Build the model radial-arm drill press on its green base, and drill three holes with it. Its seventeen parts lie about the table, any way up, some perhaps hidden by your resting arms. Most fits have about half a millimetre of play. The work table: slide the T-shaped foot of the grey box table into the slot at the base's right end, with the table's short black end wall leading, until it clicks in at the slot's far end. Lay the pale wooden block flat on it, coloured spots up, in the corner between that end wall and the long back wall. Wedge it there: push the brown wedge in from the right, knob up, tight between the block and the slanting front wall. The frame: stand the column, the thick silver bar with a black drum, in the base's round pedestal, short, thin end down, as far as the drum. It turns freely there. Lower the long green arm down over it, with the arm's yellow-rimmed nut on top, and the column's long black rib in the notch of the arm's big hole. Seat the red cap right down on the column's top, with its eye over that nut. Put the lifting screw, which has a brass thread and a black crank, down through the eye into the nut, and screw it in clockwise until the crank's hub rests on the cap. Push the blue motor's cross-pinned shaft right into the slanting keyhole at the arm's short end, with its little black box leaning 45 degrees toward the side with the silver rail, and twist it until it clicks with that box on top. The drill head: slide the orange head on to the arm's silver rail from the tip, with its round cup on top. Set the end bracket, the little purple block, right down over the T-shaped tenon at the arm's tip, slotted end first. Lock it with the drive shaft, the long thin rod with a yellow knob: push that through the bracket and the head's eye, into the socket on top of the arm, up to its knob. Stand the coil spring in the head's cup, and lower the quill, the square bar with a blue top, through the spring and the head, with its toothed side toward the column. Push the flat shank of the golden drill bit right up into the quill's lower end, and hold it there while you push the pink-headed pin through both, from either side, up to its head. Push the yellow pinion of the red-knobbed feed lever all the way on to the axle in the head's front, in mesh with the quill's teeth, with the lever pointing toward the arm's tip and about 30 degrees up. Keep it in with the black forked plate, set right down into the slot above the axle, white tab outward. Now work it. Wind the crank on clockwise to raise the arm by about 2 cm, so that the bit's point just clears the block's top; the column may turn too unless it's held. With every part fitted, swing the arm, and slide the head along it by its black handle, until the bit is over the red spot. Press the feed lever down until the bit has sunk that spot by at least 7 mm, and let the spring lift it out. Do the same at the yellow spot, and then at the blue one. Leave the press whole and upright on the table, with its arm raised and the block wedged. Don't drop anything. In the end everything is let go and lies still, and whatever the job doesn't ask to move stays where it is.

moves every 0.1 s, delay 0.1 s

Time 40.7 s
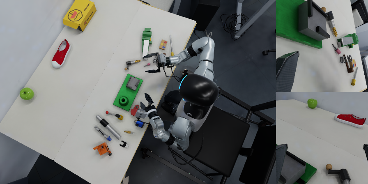C577 R513751353400496492493490599079e591724370 L507764305460531586527414543080e558763241

R512500512487518505500
R512501512487518504500
R512501512488519503500
R512502513487519502500e507514496
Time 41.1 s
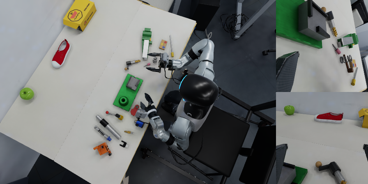C577 R517752358402492519519507598079e592729369 L507764305460531586527414543080e558763241

R512502513487519501500e507514496
R511502514488519501500
R510501513489518501500
R512505513488518499500
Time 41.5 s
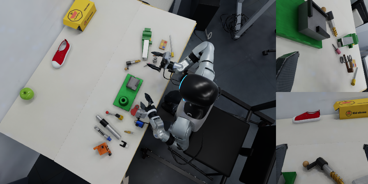C577 R520753362409495540539519590079e593733368 L507764305460531586527414543080e558763241

R513506513488519498500
R513508513487519497500
R513509513487519496500
R513510514487519496500
